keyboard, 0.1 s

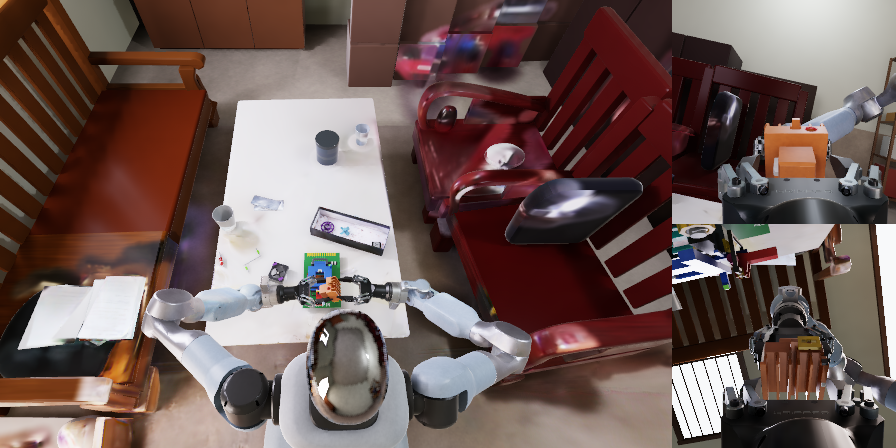R 31 1175 472, -99 -13 1, 2 -20 -98, 70. L 6 1183 470, 99 -13 5, 2 -21 -98, 77. Camera 1383, 2 85 53, 100 -2 0

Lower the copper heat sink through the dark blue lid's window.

R> x40 L> a9 s1
